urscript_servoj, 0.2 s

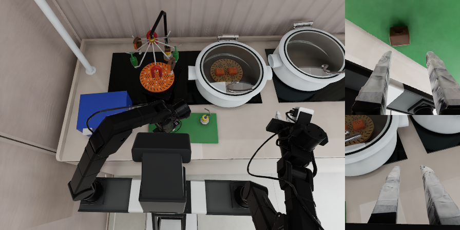R joints -21 55 -36 -1 6 0, 262 -404 241, 87 -24 -42, -26 -96 0, 28. L joints -56 126 -105 60 5 -95, 238 6 66, 3 -6 -100, 64 -76 7, 42. Camera 9 -31 844, 37 2 -93, 3 -100 -1
servoj([-0.3633, 0.9530, -0.6259, -0.0156, 0.0995, 0.0022]) # right
rq_move(185) # right
servoj([-0.9799, 2.2062, -1.8384, 1.0550, 0.0855, -1.6647]) # left
rq_move(150) # left

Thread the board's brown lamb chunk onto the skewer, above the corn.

servoj([-0.9537, 2.2071, -1.8467, 1.0811, 0.0384, -1.6942]) # left
rq_move(149) # left
